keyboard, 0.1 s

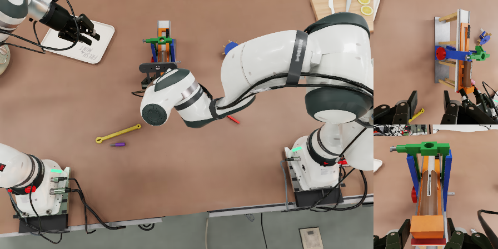R -99 922 518, -2 69 73, 100 -1 3, 59. L -338 802 601, 57 82 0, 82 -57 1, 44. Camera 1088, -1 94 33, 100 1 0

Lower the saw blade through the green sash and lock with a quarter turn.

R> r2 s1 x1
